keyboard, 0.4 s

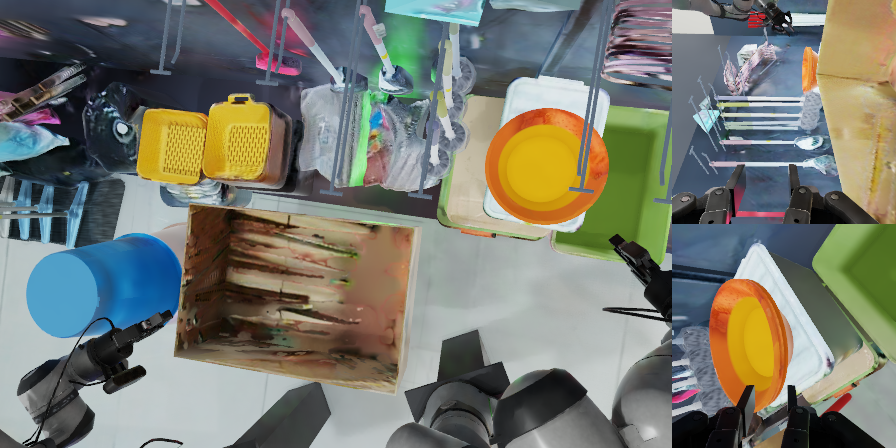R 316 1191 -44, -42 69 58, 42 72 -55, 31. L -645 1124 -210, 86 1 51, -1 100 -1, 40. Camera 1999, -21 98 0, 98 21 0

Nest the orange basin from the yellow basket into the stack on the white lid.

R> x1
